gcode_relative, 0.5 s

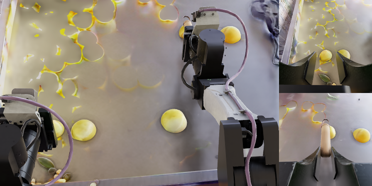R 707 -165 91, 98 7 -20, 7 -100 0, 23. L 422 207 149, 98 -1 -22, -1 -100 0, 47. Camera -1 1 852, 57 -2 -82, -1 -100 2

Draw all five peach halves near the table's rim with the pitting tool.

T1 G91 G1 X0.6 Y0.3 Z0.3 A0.0 B0.0 C-0.1 S0.0
T2 G91 G1 X0.0 Y0.0 Z0.0 A0.0 B0.0 C0.0 S47.7
